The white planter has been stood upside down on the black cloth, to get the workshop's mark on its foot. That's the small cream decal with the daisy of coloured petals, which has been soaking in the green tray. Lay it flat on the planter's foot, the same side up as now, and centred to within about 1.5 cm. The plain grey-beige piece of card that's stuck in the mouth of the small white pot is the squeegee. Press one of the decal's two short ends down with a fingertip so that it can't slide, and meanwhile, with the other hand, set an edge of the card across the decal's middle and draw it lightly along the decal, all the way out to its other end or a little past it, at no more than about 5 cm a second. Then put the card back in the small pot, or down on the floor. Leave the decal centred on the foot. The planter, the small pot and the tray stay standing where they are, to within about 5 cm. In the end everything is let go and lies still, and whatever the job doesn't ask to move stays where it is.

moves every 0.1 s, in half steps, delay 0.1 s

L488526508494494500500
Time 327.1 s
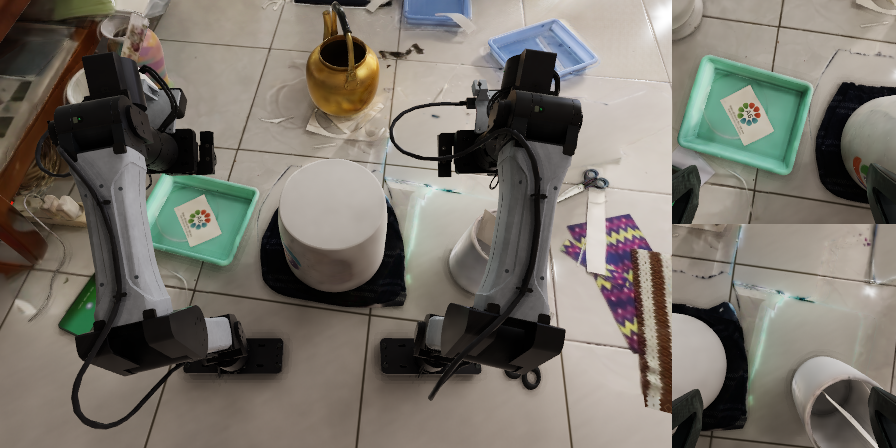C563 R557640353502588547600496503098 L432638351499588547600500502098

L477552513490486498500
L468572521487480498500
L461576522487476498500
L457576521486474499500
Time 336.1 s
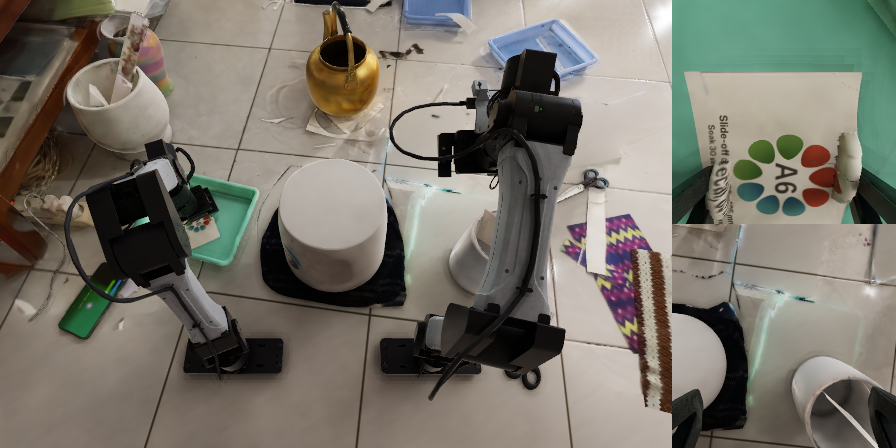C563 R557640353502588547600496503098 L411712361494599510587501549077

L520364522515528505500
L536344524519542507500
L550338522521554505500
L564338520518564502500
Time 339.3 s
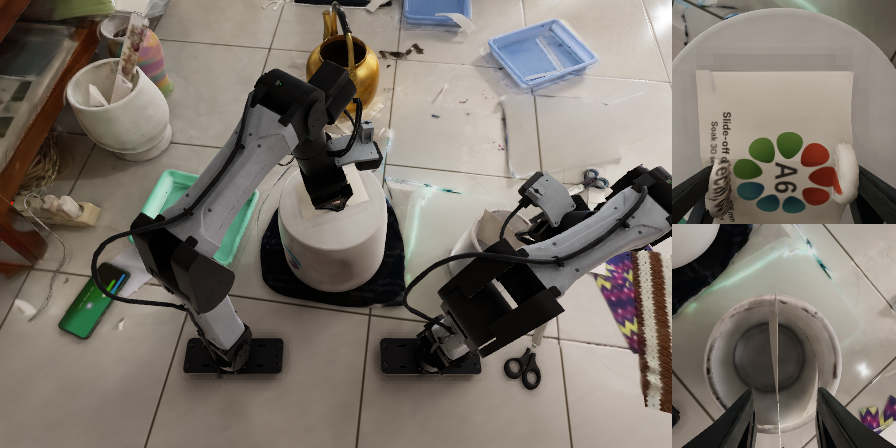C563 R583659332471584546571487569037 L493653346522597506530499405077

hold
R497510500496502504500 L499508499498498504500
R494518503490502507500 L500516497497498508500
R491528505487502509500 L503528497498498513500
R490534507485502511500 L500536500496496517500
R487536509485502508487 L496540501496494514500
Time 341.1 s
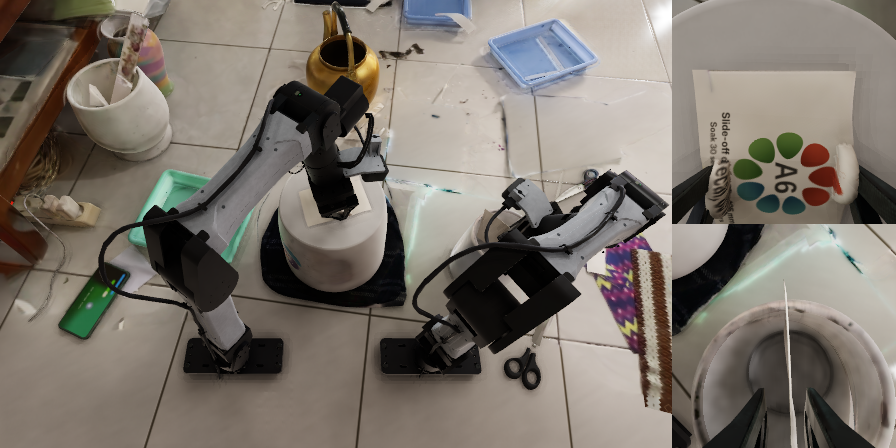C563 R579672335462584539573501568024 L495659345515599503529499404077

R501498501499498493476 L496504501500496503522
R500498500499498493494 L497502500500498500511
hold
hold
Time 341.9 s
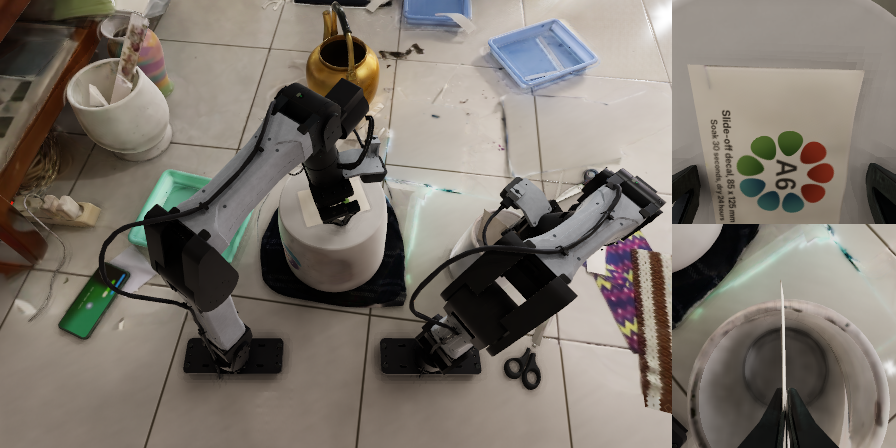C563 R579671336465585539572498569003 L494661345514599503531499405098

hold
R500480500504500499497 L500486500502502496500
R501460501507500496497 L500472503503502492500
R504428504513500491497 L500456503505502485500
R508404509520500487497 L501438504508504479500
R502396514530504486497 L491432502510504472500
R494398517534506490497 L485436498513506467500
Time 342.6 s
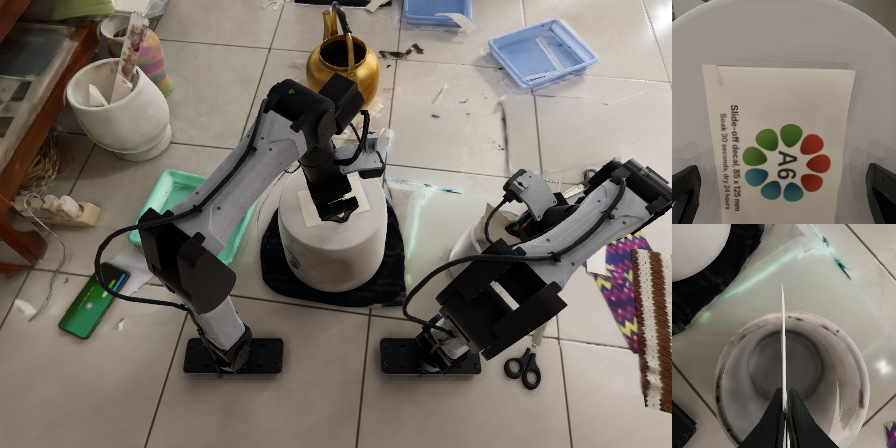C563 R578662335468585541572494569003 L494657345519598505531499405098

R478404517538510498497 L478452493512506465460
R468408521541514503497 L475472487510508467460
R453422526532518514497 L478490485504508472460
R445434531522522521497 L481496485504510475460
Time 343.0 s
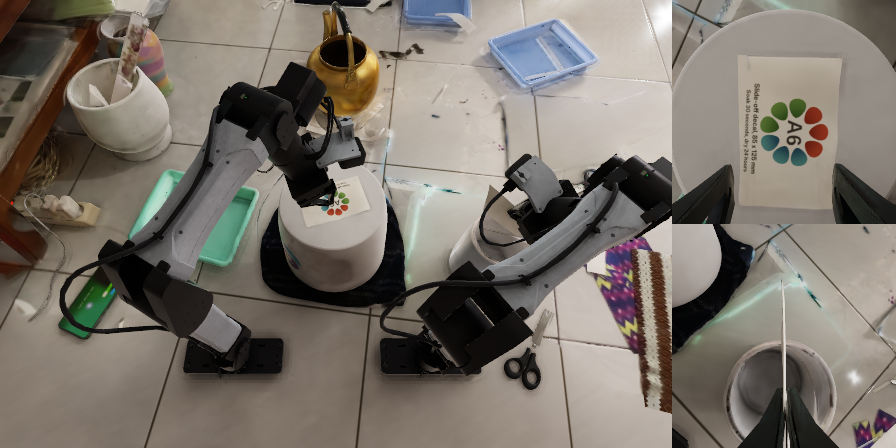C563 R574649336473578556575480564003 L489651345535593513533501405052

R437452538504524531497 L482496486504510475460
R431466540491526538497 L481494485507508475473
R433474542481528542497 L484498488505508476490
R436476542477530543497 L486502488505508479500
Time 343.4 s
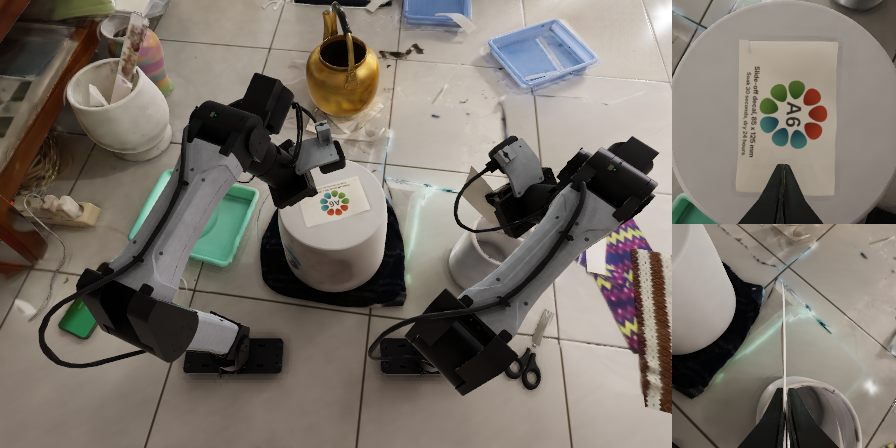C563 R562644341467574559581491558003 L484651343545588515533500405000

R437478541474532540497 L495518491504510483500
R441482542471532540497 L500530494502508487500
R441484542470532541497 L503532494500508492500
R441484545468532539497 L503530497500506494500
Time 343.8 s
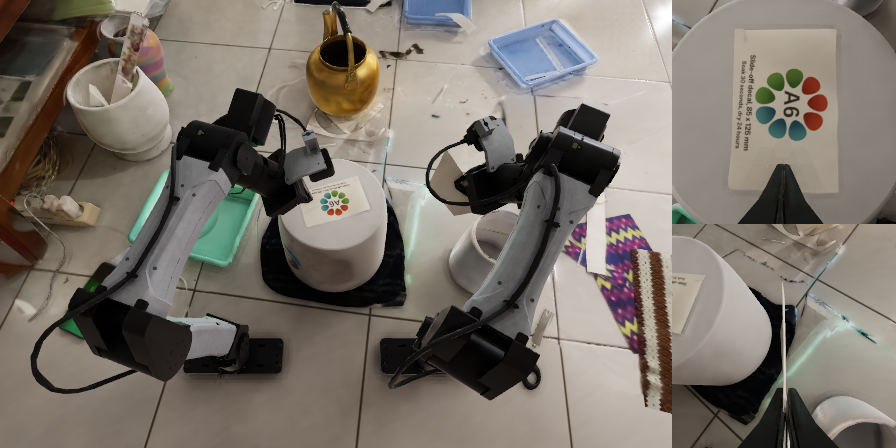C563 R550643346458574552586514549003 L482656342551584516531499405000

R438484545468532539497 L503516497502506496500
R437484544468532539497 L501504499
R434484541471532540497 L501496499
R430482536471530540497 L501494501
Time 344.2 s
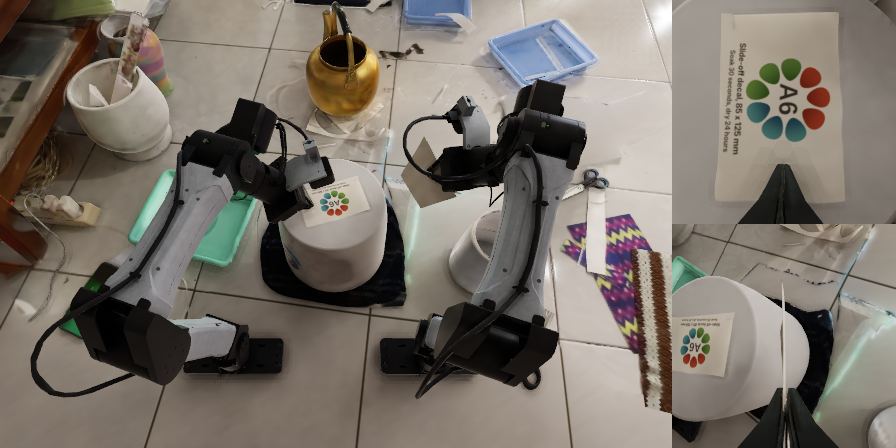C563 R539643352450574546586537535003 L482659342552584515530499405000

R423486519474528537497 L501494501
R416492503477526534497 L501494501
R444498494482520525497 L503496500
R447500480483518520497 L501496501
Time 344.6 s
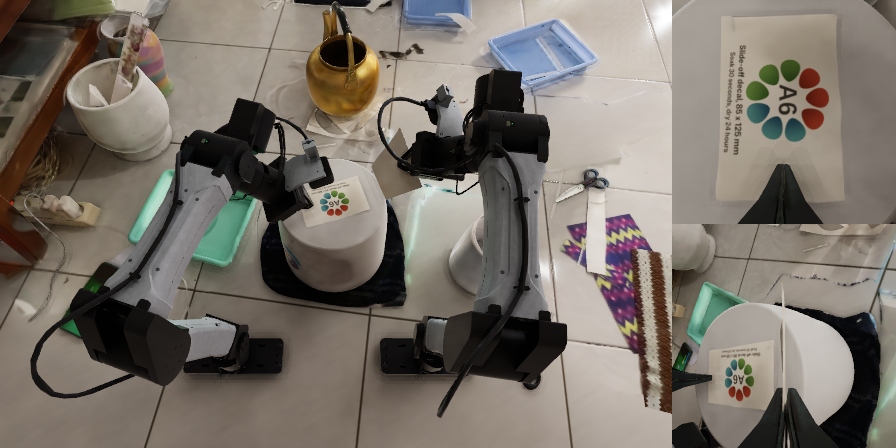C563 R526642354444570544582552522003 L482659342553583515529499404000

R447502483489516515497
R447506480491514514497
R458506484490516509497
R469510490491514505497
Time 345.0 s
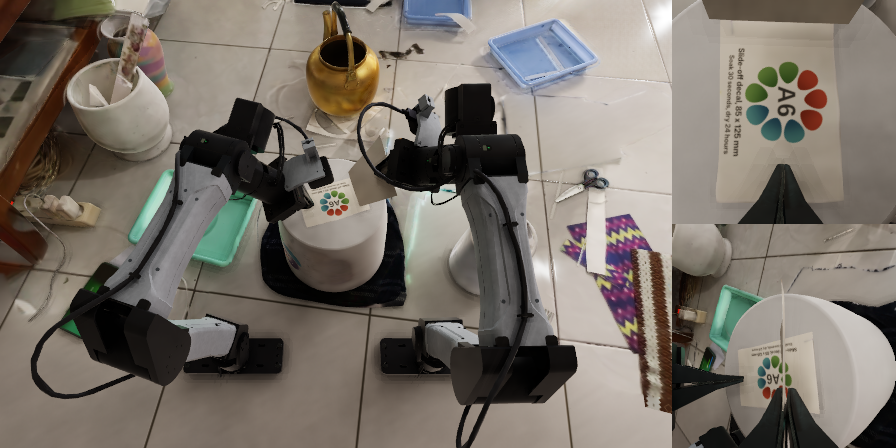C563 R516643350440567544579559517003 L483659342554583515528499404000

R475510496493512504497
R482510498494510503497
R486506499496510501497
R487506501497508500497
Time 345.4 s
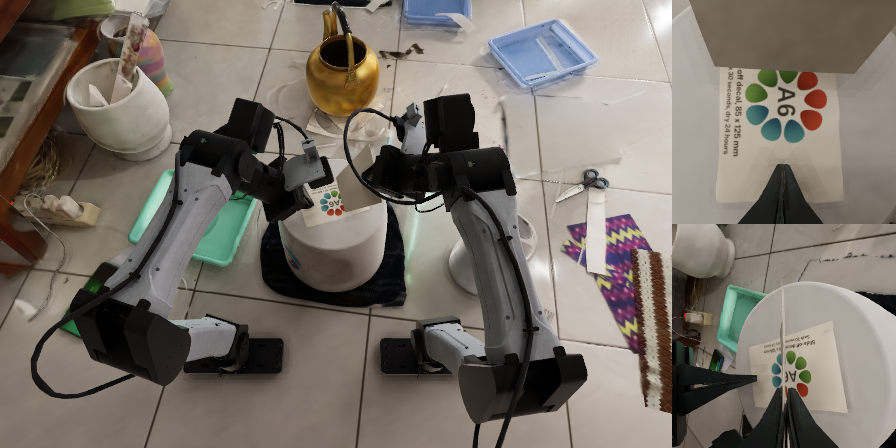C563 R511644348440567544577562512003 L483659342554583515528499404000

R489506502500506500497
R489506502
R489506502
R494504503
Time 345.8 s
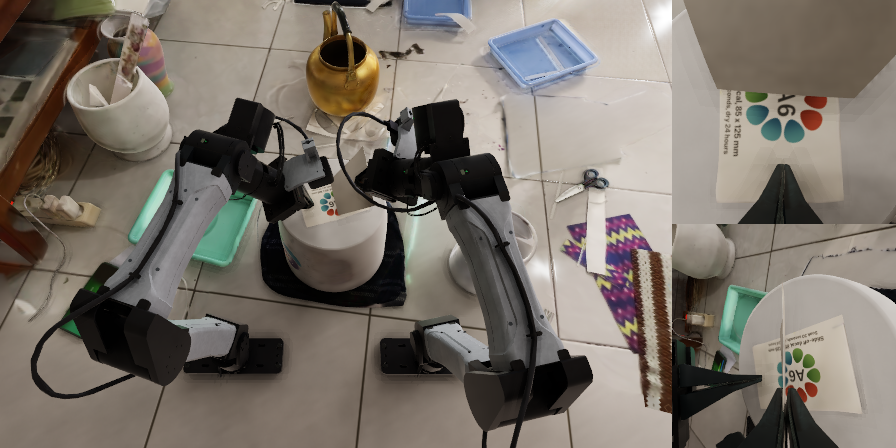C563 R508645347440566545577563510003 L483659342554583515528499404000

R500502506
R501500507
R501500507
R501500507
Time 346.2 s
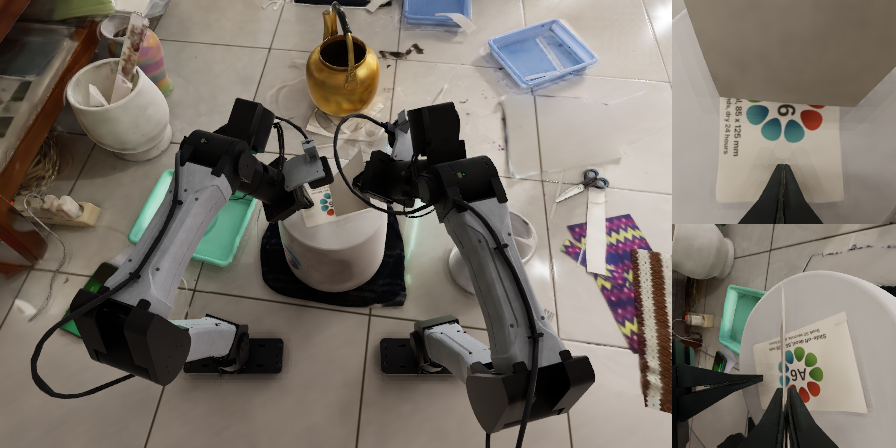C563 R507646347441567545577563509003 L483659342554583515528499404000

R501498507
R501500504
R501500504
hold
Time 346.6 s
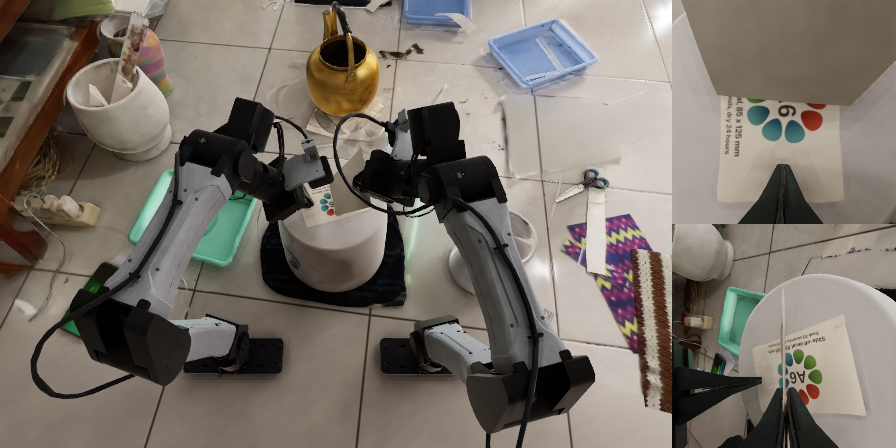C563 R508646347441567546578562509003 L483659342554583515528499404000

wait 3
L500504500
L500508500
L499510499
L496514498
L496518496
L495522494
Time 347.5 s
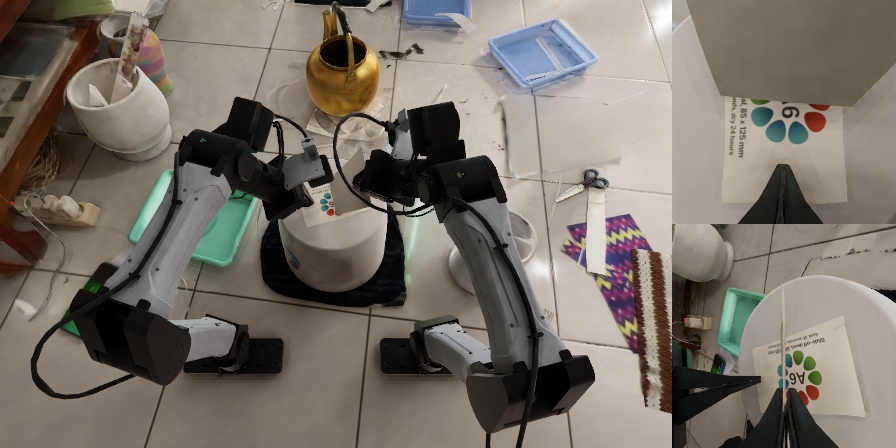C563 R508646347441567546578562509003 L483658343554583516529500404000

L495524491
L496526490
L496524490
L496520487
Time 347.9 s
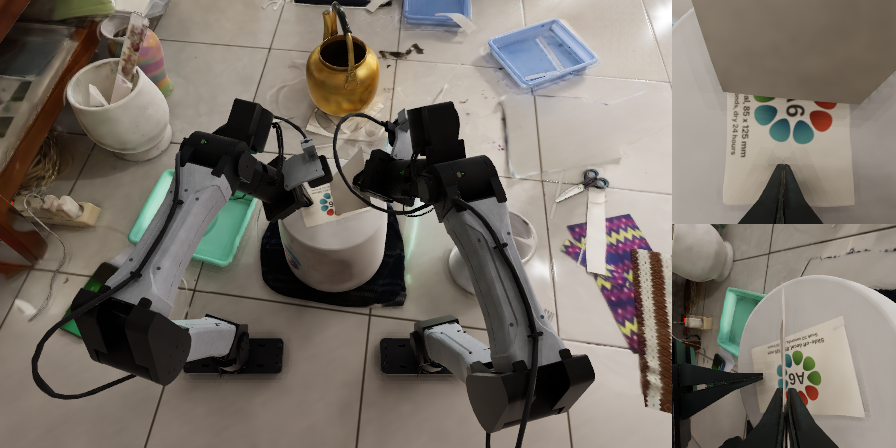C563 R508646347441567546578562509003 L482660343554583516529500404000

L495520488
L495520488
L495522488
L494526487
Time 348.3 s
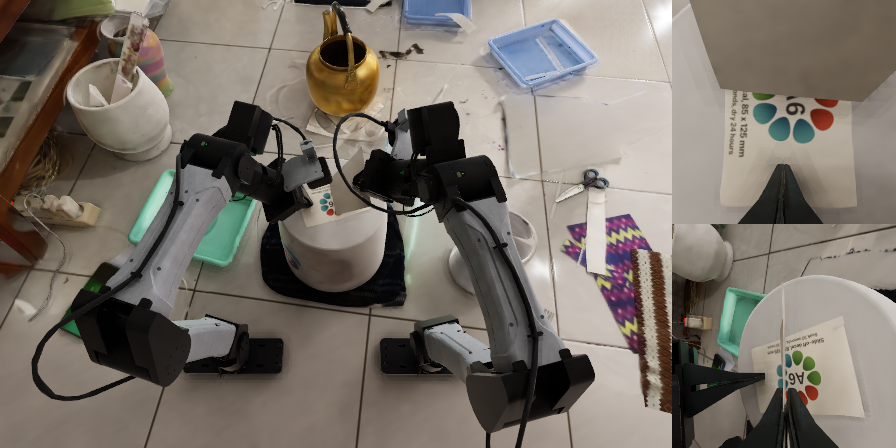C563 R508646347441567546578562509003 L482661343554582517529500404000

L494528487
L494532487494502503500
L491534487493502504500
L491536487494500505500
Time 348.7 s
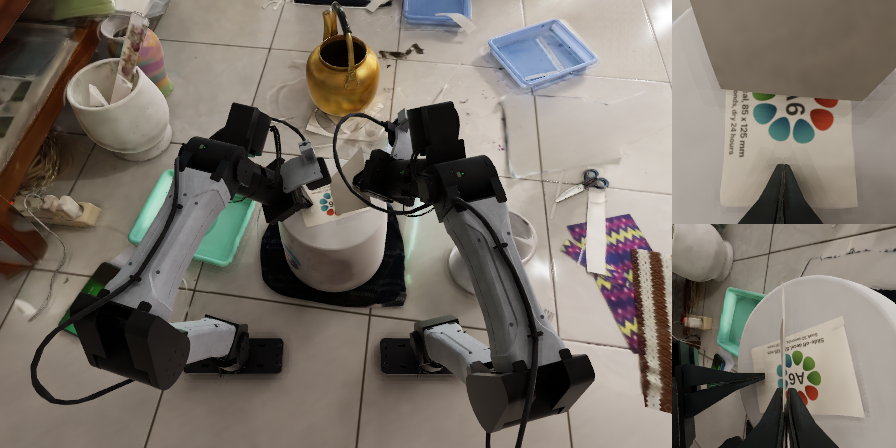C563 R508646348441567546578562509003 L482661343556581518529501404000

L491538487494500505500
L489540485493500507500
L489542485491500508500
L489544485491500508500
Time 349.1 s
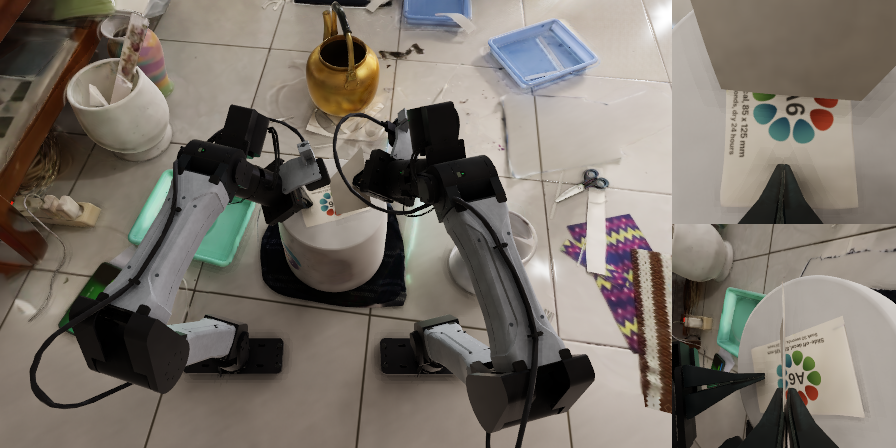C563 R508646348441567546578562509003 L482661343557580519529502404000

R500502500 L488546487491500508500
R501506501 L488548487488500508500
R501512501 L487550485488500508500
R500518500497500497497 L488550487488500511500
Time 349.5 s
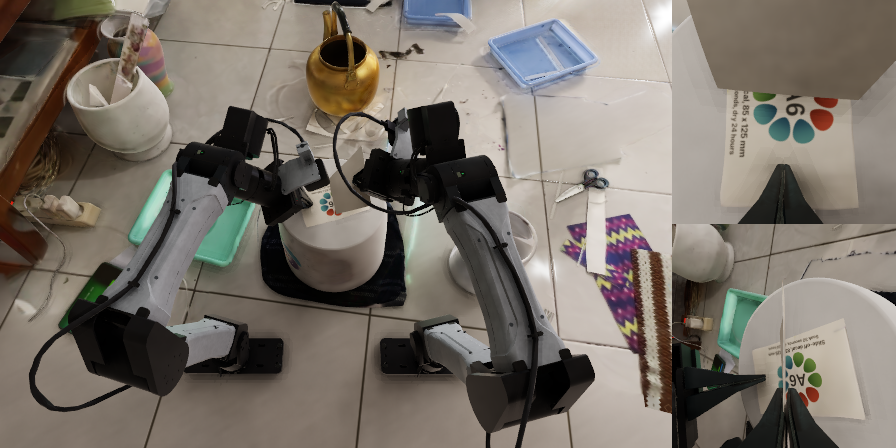C563 R508645348441566547578562510003 L482661343557579520529502404000

R500524497 L488550487488500511500
R501526499 L488550487488500511500
R503528497 L488550487488500511500
R503526497 L488550487488500511500
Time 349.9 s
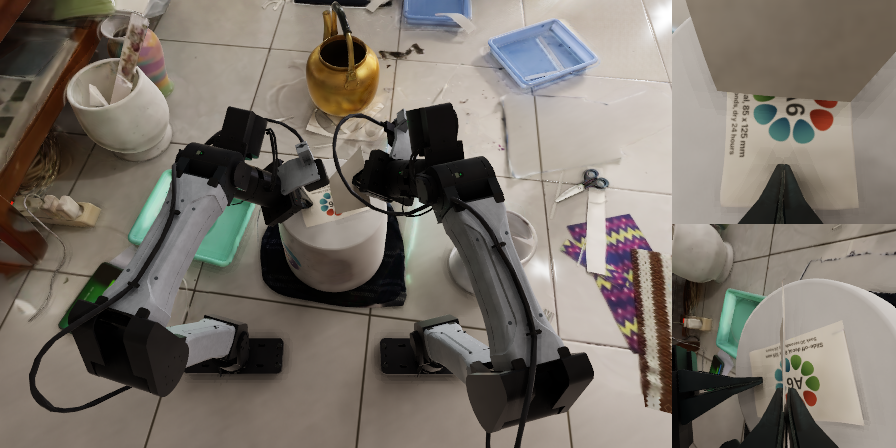C563 R507647348441566546578562510003 L482661343558579520529502404000

R504524496 L488550487488500511500
R504522496 L487550485488500511500
R503520494 L488550487488500511500
R500500500500500500497 L488550487487500512500
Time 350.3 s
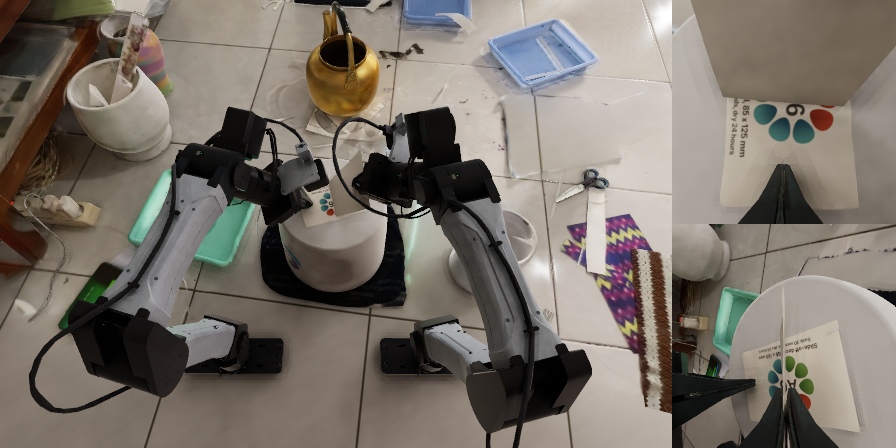C563 R507649349441567546578562510003 L482661343558579520529502404000

L488550487487500512500
L488550487487500512500
L488550487487500512500
R500502500 L488550487487500512500
R500504500 L488550487487500512500
R500504500 L488550487487500512500
R500504500 L488550487487500512500
R500504500 L488550487487500512500
R500504500 L488550487487500512500
R500504500 L488550487487500512500
R500504500 L488550487487500512500
R500504500 L488550487487500512500
R500504500 L488550487487500512500
R500504500 L488550487487500512500
L488550487487500512500
R500504500 L488550487487500512500
L488550487487500512500
L488550487487500512500
L488550487487500512500
L488550487487500512500
L488550487487500512500
L488550487487500512500
L488550487487500512500
L488550487487500512500
L488550487487500512500
L488550487487500512500
L488550487487500512500
L488550487487500512500
L488550487487500512500
R504502499 L488550487487500512500
R506502500 L488550487487500512500
R510502502 L488550487487500512500
R515502502 L488550487487500512500
R518502502 L488550487487500512500
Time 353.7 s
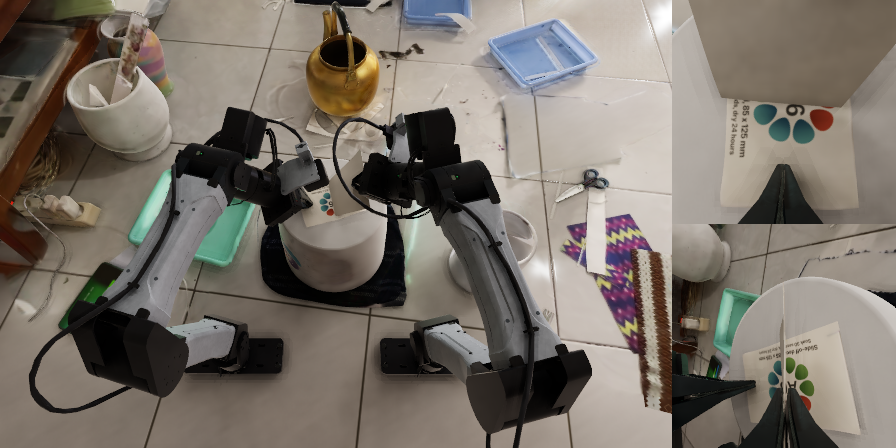C563 R507649349441566546578562510003 L482661343558579520529502404000

R524502505 L488550487487500512500
R525500507 L488550487487500512500
R526500508 L488550487487500512500
R529500509 L488550487487500512500
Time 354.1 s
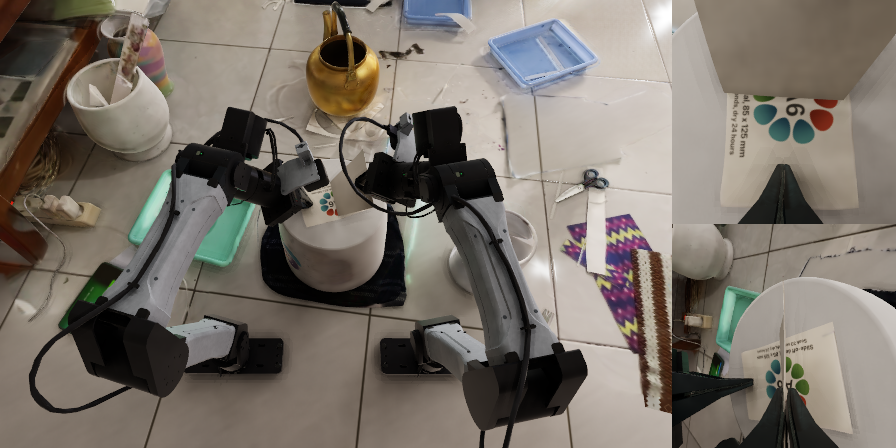C563 R509650349439565545576564511003 L482661343558579520529502404000

R532498509503502494497 L488550487487500512500
R535498512503504494497 L488550487487500512500
R536498513505504493497 L488550487487500512500
R535498514505504493497 L488550487487500512500
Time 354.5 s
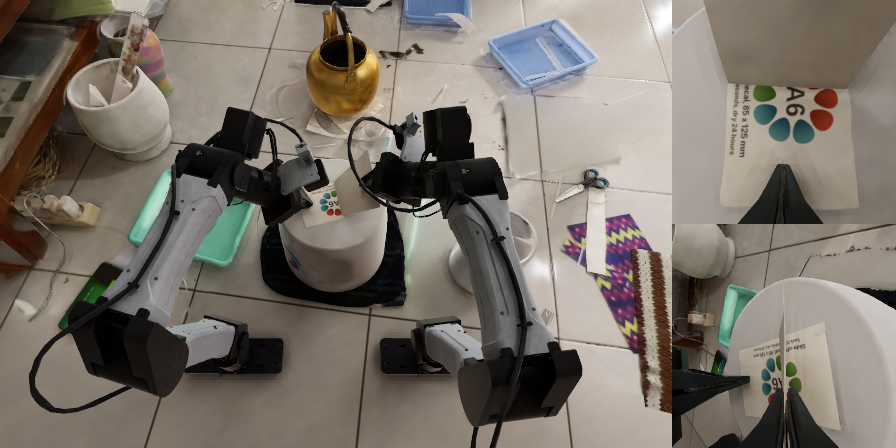C563 R511650349437564543575566511003 L482661343558579520529502404000

R536496516505504490497 L488550487487500512500
R540496518506506489497 L488550487487500512500
R544494519508508488497 L488550487487500512500
R546494521508508488497 L488550487488500514500
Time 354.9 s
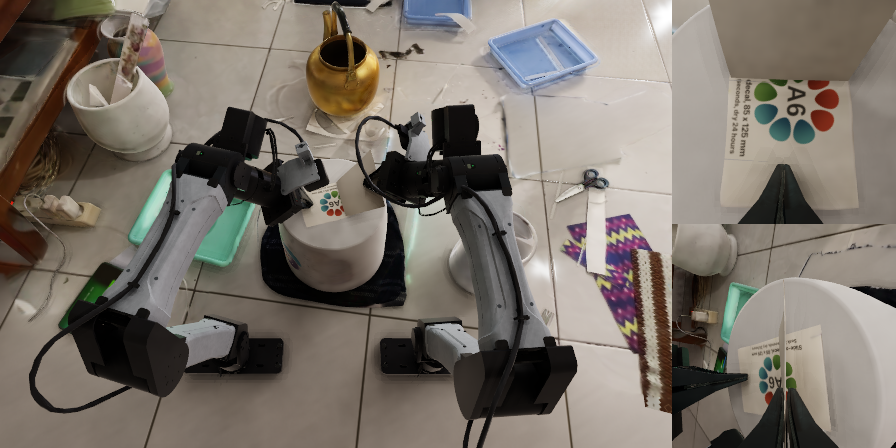C563 R513650350435564542573567511003 L482661343558579520529502404000

R544494519505508487497 L487550485487500512500
R542494519506506489497 L487550485487500512500
R542494519506506489497 L487550485487500512500
R542494519506506489497 L488548487488500511500
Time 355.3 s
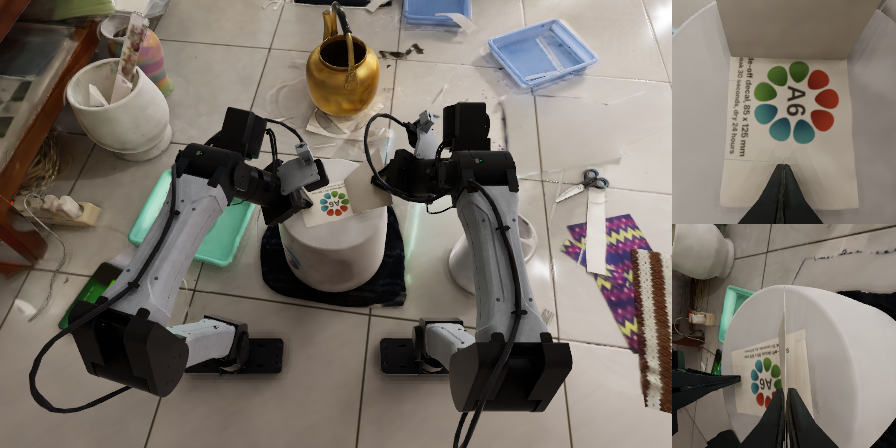C563 R516650351436564543574567511003 L482661343558579520529502404000

R542494519506506489497 L488548487488500511500
R542494516506506489497 L488548487487500512500
R542494516506506489497 L488548487487500512500
R536494516506506489497 L488548487487500512500
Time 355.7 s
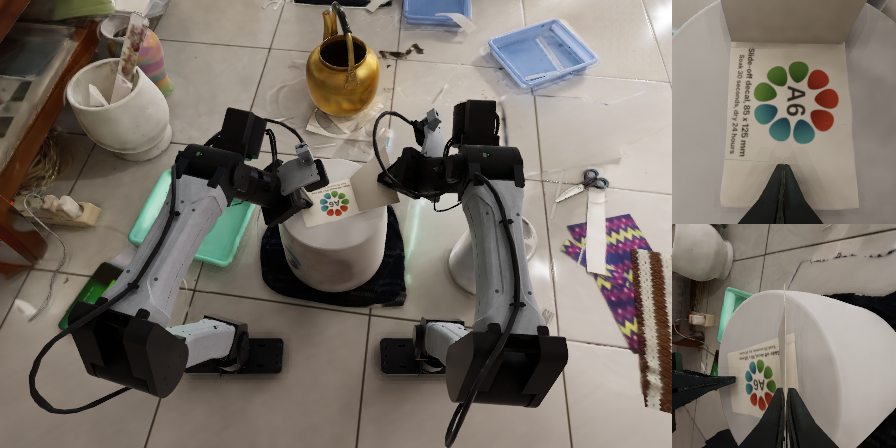C563 R519651352436564543573567511003 L482661343558579520529503404000

R536494516505506487497 L488548487487500512500
R539494516505506487497 L488548487487500512500
R536494516506506489497 L488548487487500512500
R533494516506506489497 L488548487487500512500
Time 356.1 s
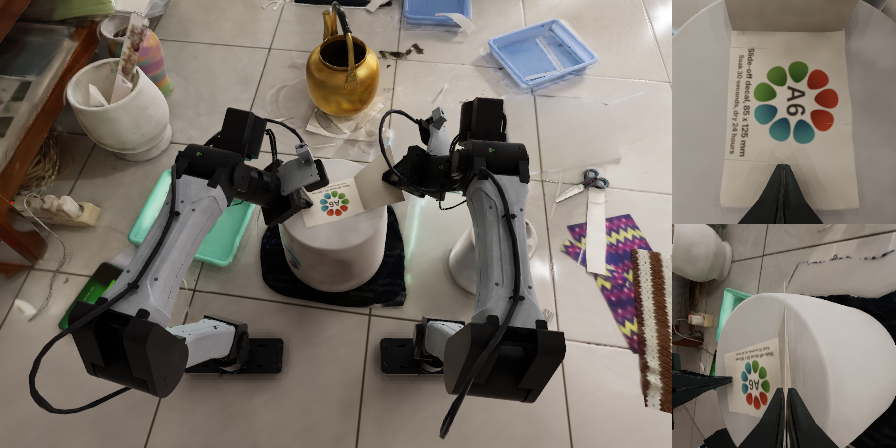C563 R521651353435564542573567511003 L482661343558579520529503404000

R535494514505506487497 L488548487487500512500
R532494514505506487497 L488548487487500512500
R529494514506508489497 L488548487487500512500
R526494511506508489497 L488548487487500512500
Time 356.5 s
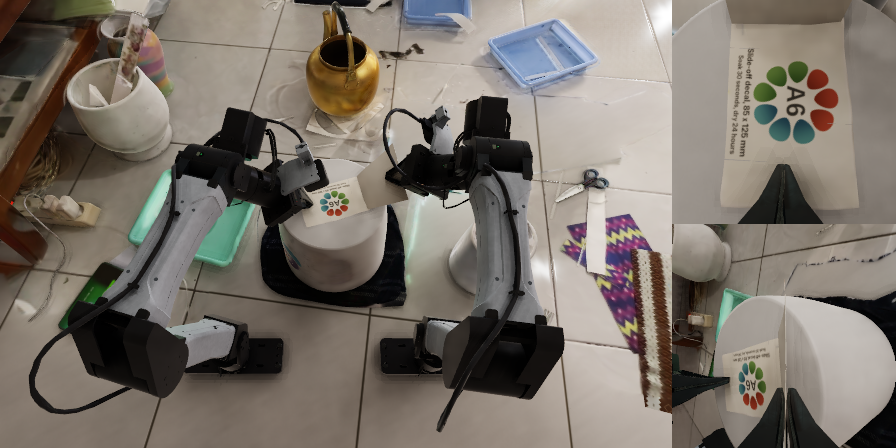C563 R522651353435564542573567512003 L482661343558579520529503404000

R526494511505508487497 L488548487487500512500
R526494511505508487497 L488548487487500512500
R526494511506508489497 L488548487487500512500
R522496510505506490497 L488548487485500511500
R510492505504502496497 L488548487487500512500
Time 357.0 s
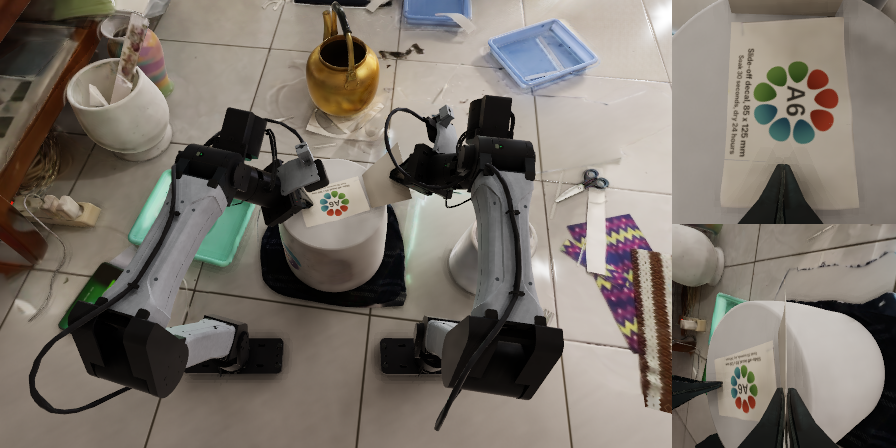C563 R525651354439565545576564510003 L482661343558579520529503404000

R504494502 L488548487487500512500
R500494500 L488546487487500512500
R497494500 L488548487485500511500
R497496500 L488548487487500512500
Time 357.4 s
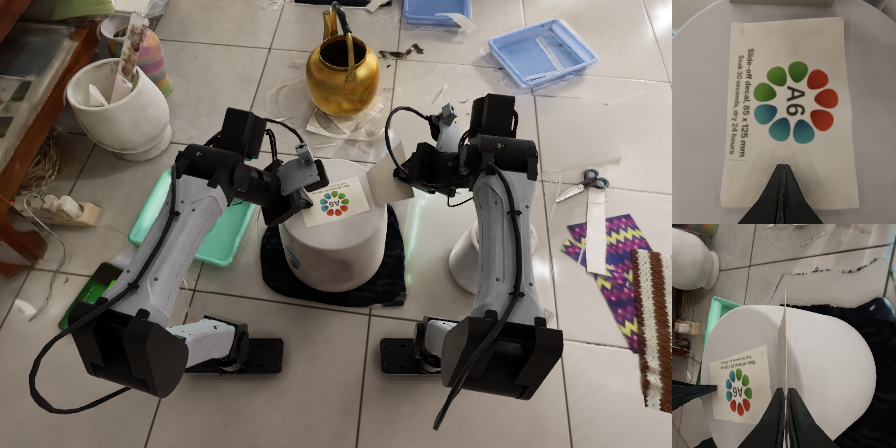C563 R526650355441566546578562510003 L482661343558579520528503404000

R496496498 L488546487487500512500
R496496498 L488546487487498512500
R496496498 L488546487487498512500
R497496500 L488548487485498511500
R497498500 L488548487485498511500
L488548487485500511500
R497498500 L488548487485498511500
L488548487485498511500
L488548487485498511500
L488548487485498511500
L488548487485498511500
L488548487485498511500
L488548487485498511500
R503486500 L492536488485498511500
R507476502 L495526488485498511500
R520466501504496496497 L502508493487498512500
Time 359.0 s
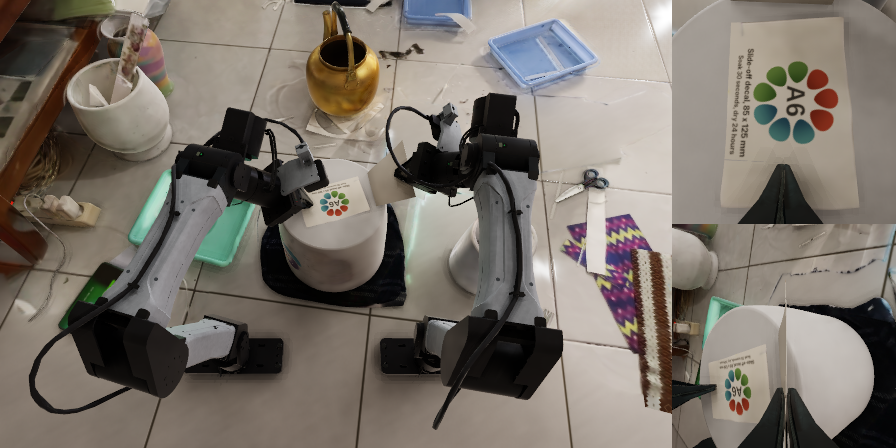C563 R527650355441567546578562509003 L482661343558579520528503404000

R528464499510492491497 L504490499488498511500
R543472491519484483497 L503472500492498510500
R550482484527478476497 L503454503
R556490482531472469497 L496442501503498497540
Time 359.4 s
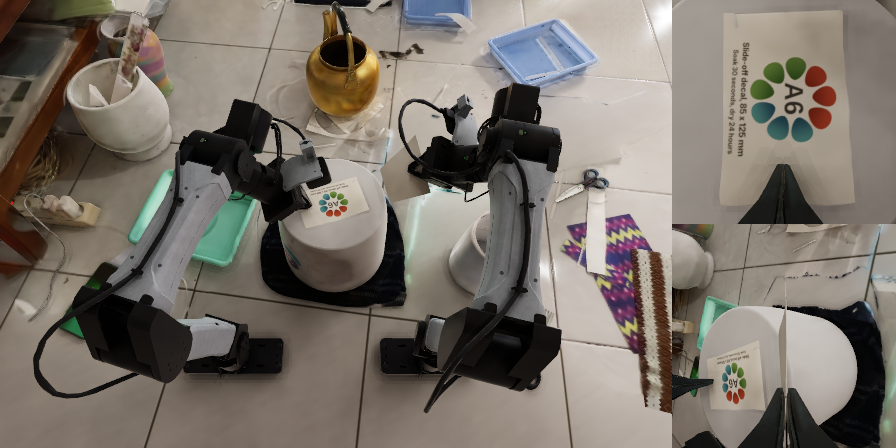C563 R534645353444569547581557512003 L481660342553583514529497404000

R558492480536468465497 L487438498505500490540
R559492479536466462497 L475448487502502485540
R561492478537464461497 L467450487504504480540
R561492478536464459497 L470456484507506478540
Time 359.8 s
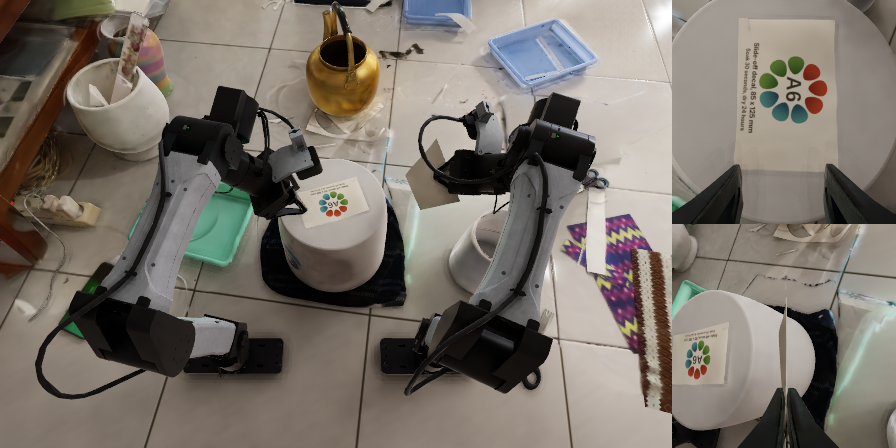C563 R544644349450570551587541528003 L477653341554583513532494405059

R562494479536464459497 L478456485511510476529
R565500476532464458497 L494462487512510481514
R568506474528464456497 L506464492515510487505
R571516471522464456497 L510468493513508491500
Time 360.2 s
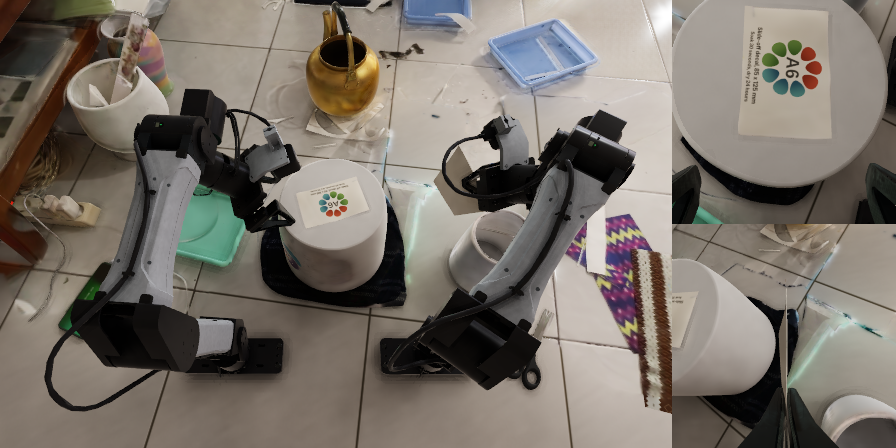C563 R556643345457571555588519544003 L472651340560580512532490406098

R572524470515464454497 L510472493510506491500
R555520477509470462497 L507474493509504492500
R548520478506474465497 L507474493509504492500
R545518478504478469497 L506478495507502493500
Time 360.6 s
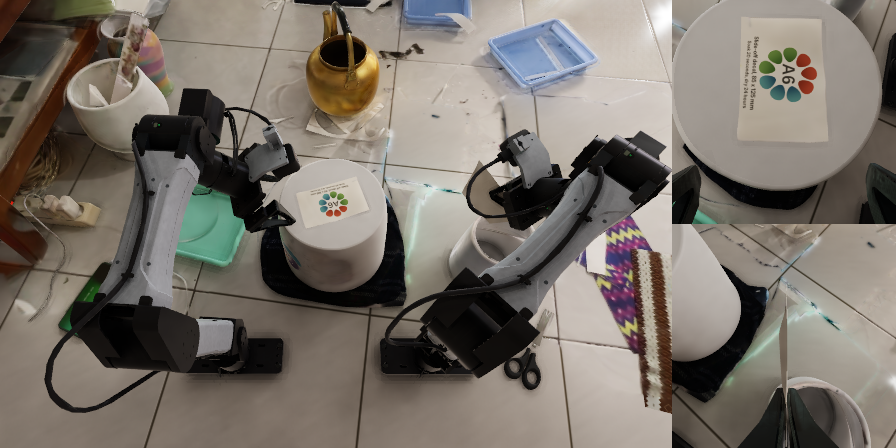C563 R567645342464575556583497556003 L472650340561578512529492405098

R542518478503480473497 L506486497504502496500
R536518481501484477497 L501494499
R523514487499488484497 L500500500
R518512490498490489497
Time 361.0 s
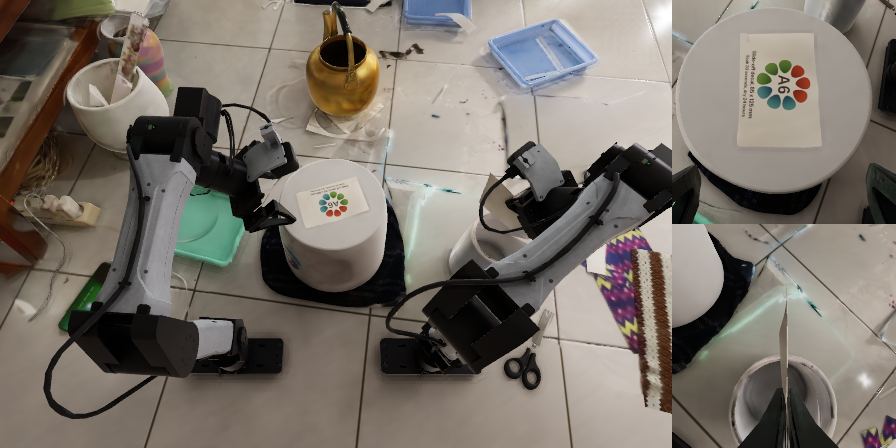C563 R573647339470578555577485563003 L473647339563576514528494404098

R516512491498492491497
R518512490498494491497
R516510491499494493497
R516510491499494493497
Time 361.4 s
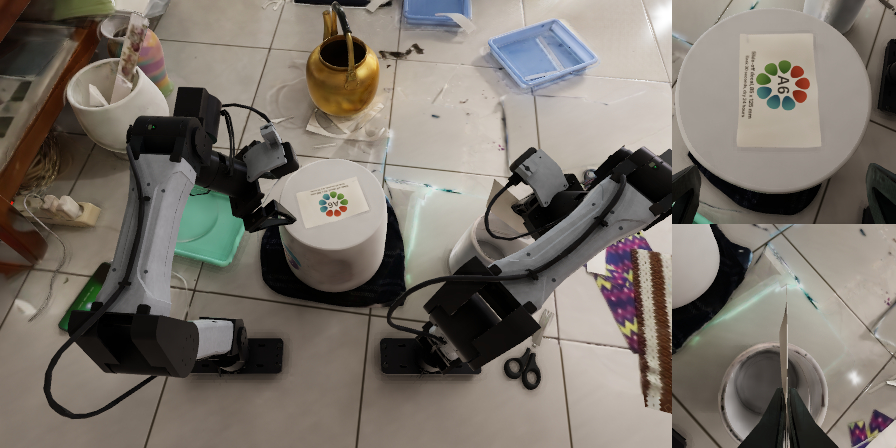C563 R576648337472580554573481565003 L473647339564576514528494404098

R516512494499496493497
R513512494499496493497
R509510495
R503510494
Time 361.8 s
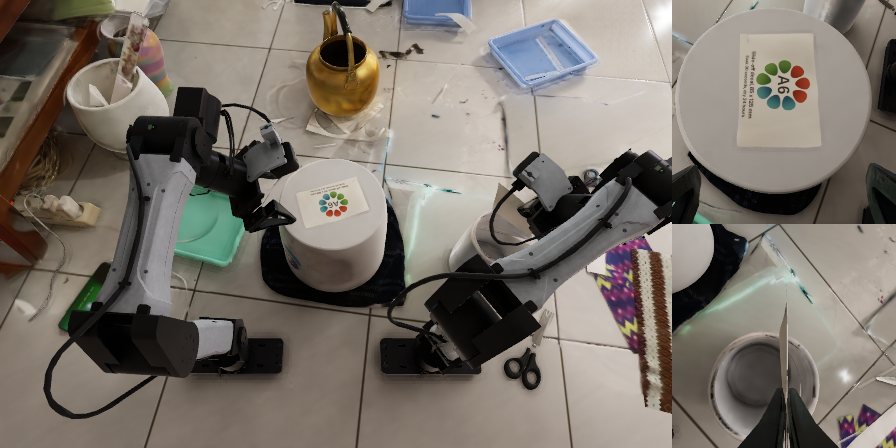C563 R578649336475580554571477567003 L473647339564576514528494404098

R500508497
R499508499
R499508499
R499508499
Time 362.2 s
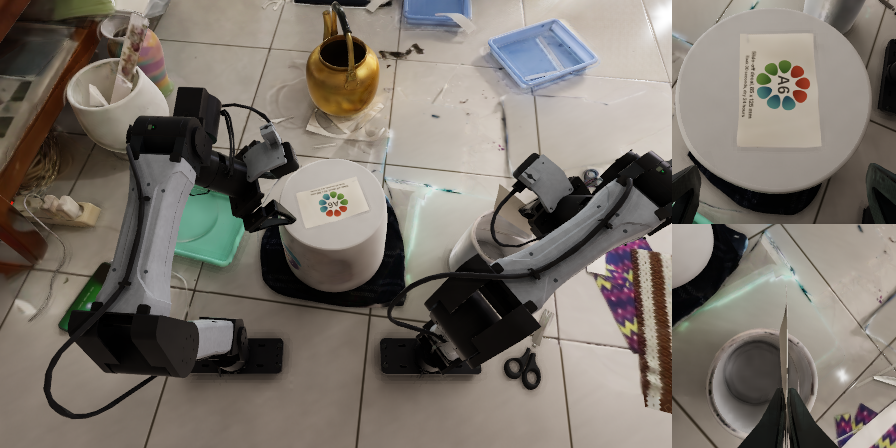C563 R579649336475581554570476568003 L473647339564576514528494404098

R499508499
R499508499
R499506499
R500504500
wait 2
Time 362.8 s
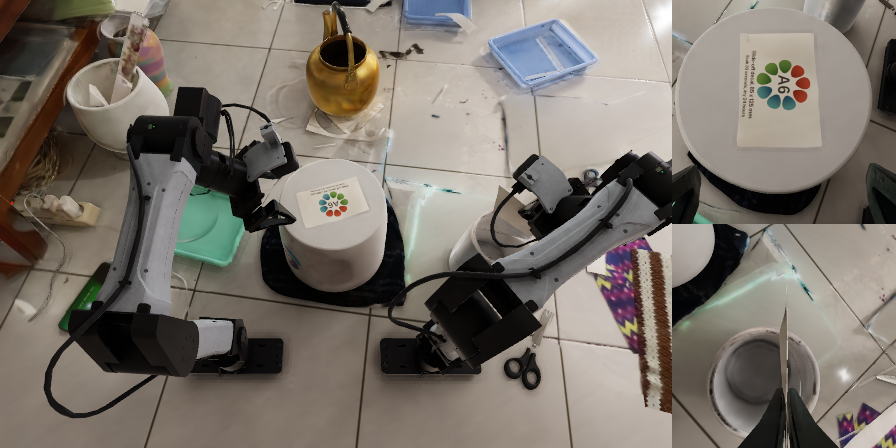C563 R579650336475581553570477568003 L473648339564576514528494404098

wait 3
R497514500493500507497
R497528500485500511497
R496550498478502514497
R494562497477502516497
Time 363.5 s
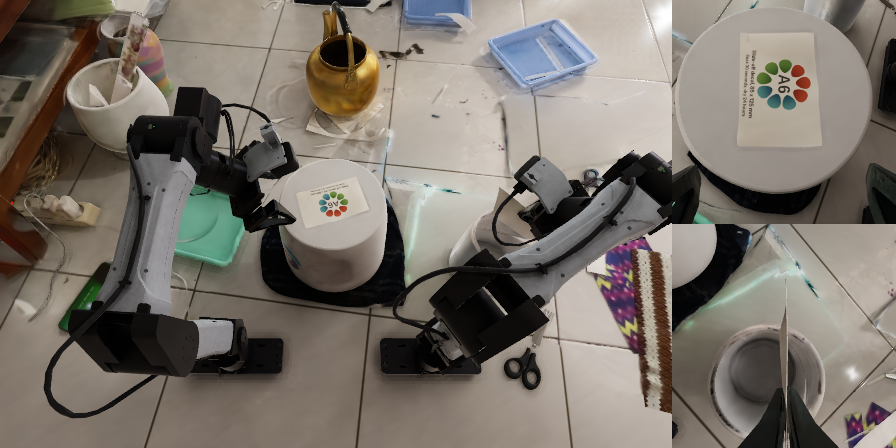C563 R579653336472582550572483568003 L473648339563576514528494404098

R493544498482500510497
R496540498487500506497
R494536500490498504497
R494538500491498505497
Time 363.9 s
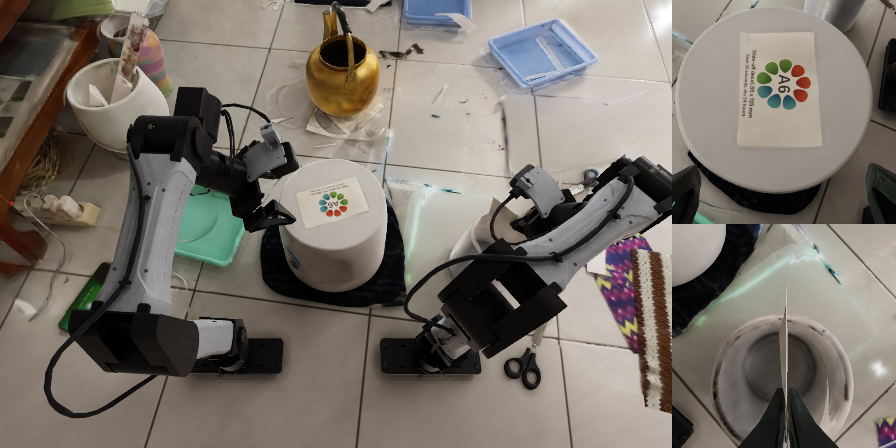C563 R579661335467584543573494568003 L473648339563576514528494404098

R494528500493498504497
R496522501
R494520503
R494520503
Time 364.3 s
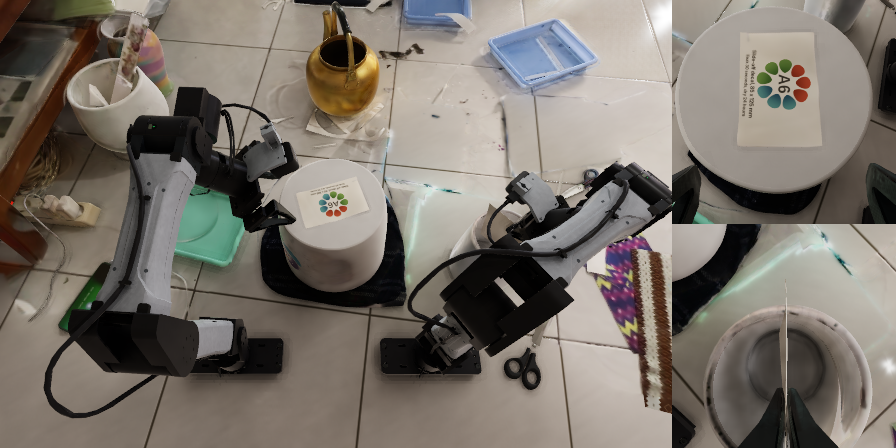C563 R579667335466585540574498568003 L473648339563576514528494404098

R493516501499496501497
R493510501
R494512503
R494514503
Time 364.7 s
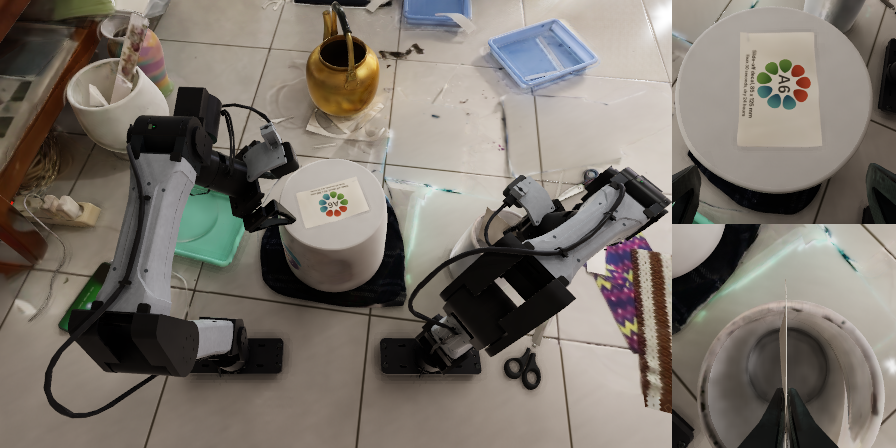C563 R579669335465585539574499568003 L473648339563576514528494404098

R496512501
R494506500
R497504500
hold
